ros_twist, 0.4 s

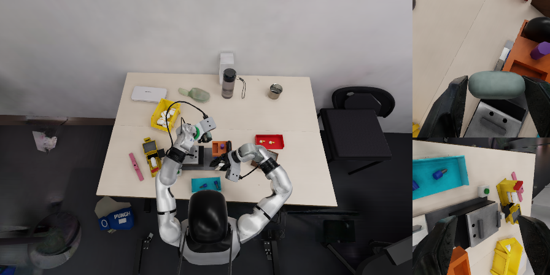R 245 -39 214, -15 69 -71, 12 72 68, 56. L 399 -12 223, 30 -54 -79, -92 -37 -10, 50. Camera 2 0 1058, 41 0 -91, -4 -100 -2

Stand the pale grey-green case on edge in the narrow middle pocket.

right_twist: {linear: {x: 0.000, y: 0.000, z: 0.000}, angular: {x: 0.00, y: 0.00, z: 0.00}}
right_gripper: {position: 0.056}
left_twist: {linear: {x: 0.044, y: 0.080, z: 0.018}, angular: {x: 0.27, y: -0.20, z: 0.63}}
left_gripper: {position: 0.037}
